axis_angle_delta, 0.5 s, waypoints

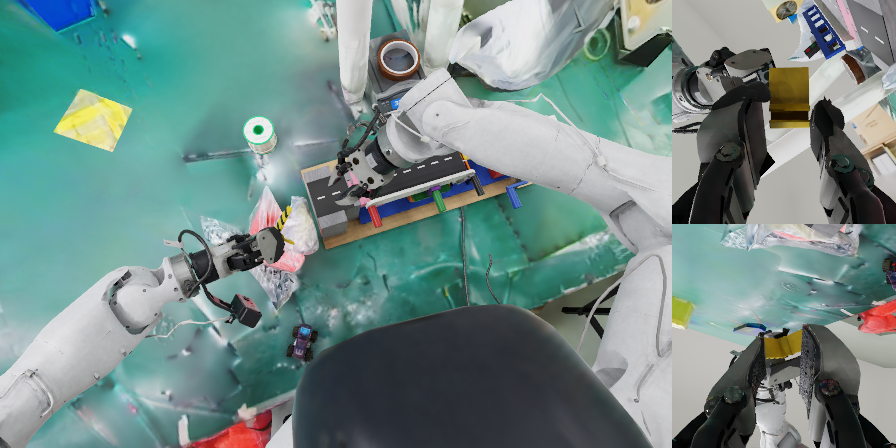R 427 -39 251, -5 61 -79, -87 -41 -26, 22. L 374 92 228, 19 -96 -20, 50 28 -82, 24. Camera 193 25 1044, 21 -5 -98, -25 -97 0

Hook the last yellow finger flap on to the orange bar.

right position: -0.7 6.7 1.1; rotation: 0.55 -0.13 0.82 36.7; gripper: 2.2
left position: 0.0 -0.1 0.0; rotation: -0.23 0.34 -0.91 0.1; gripper: 0.0
